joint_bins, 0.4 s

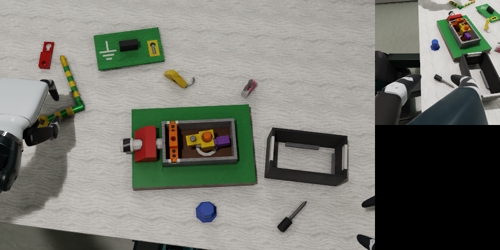R joints -119 -95 133 -28 51 3 3, 352 -257 224, 8 78 -62, 99 -11 -1, 44, tips -6 60 201, 1 118 199, -12 80 139, -35 88 135, -57 99 133. L joints -103 58 -138 -15 -42 26 40, 509 296 109, 19 -29 -94, 97 19 14, 29, tips -15 82 184, -7 164 173, 5 111 123, 28 117 119, 51 127 115. Camera 196 -3 1006, 33 5 -94, 14 -99 0

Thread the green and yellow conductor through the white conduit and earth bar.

127 129 128 128 129 129 130 135 128 128 128 128 128 128 128 128 128 128 128 128 128 128 128 142 116 138 149 70 113 140 72 128 128 128 128 128 128 128 128 128 128 128 128 128 128 128
